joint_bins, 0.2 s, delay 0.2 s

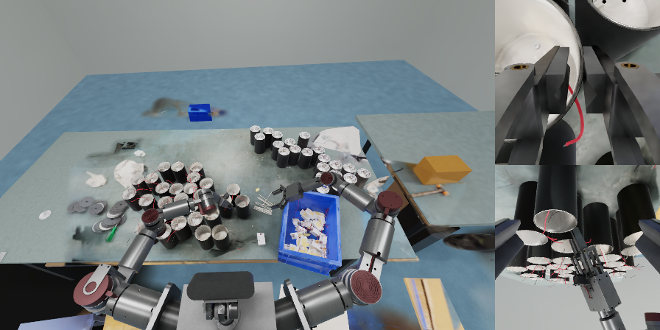R joints 9 40 -15 -68 141 56 120, 492 -204 281, 11 68 -72, -98 19 2, 81. L joints 2 88 -2 -55 -75 65 -34, 550 50 149, 33 -26 -91, -62 -78 0, 9. Camera -110 -69 1282, 66 0 -75, -2 -100 -2

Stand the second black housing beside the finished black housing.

128 128 128 128 128 128 128 255 128 129 128 130 126 128 130 0
